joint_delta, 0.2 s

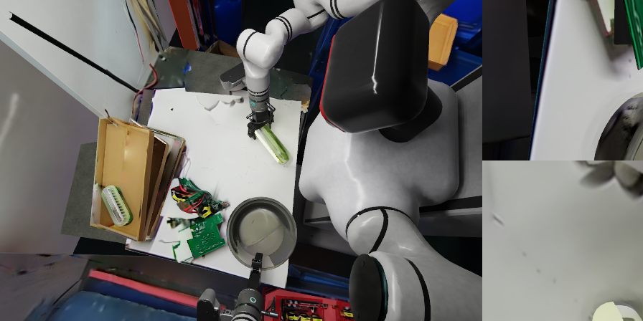R joints 35 103 -123 -103 -124 -99 281, 195 -118 27, -15 12 -98, -63 -77 0, 58. L joints 3 -49 132 102 68 50 -182, 111 281 44, -8 -48 -87, 17 -87 46, 30. Camera 181 205 747, 7 -27 -96, -97 -25 0

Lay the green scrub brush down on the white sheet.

R512493518481518476516501 L503522485499480517510502
